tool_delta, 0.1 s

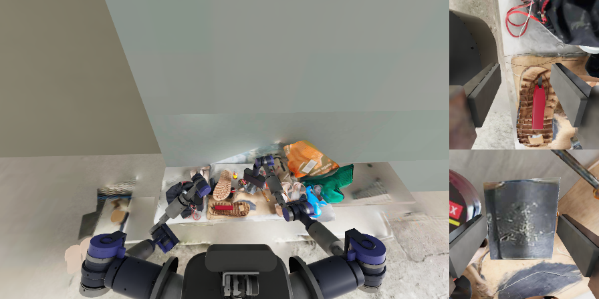R 216 1292 730, 0 100 0, 83 0 -56, 64. L -130 1169 537, 0 100 0, 1 0 100, 44. Camera 1339, 1 76 65, 100 -1 0

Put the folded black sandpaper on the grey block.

R500500501500500500514 L500500500500500500498
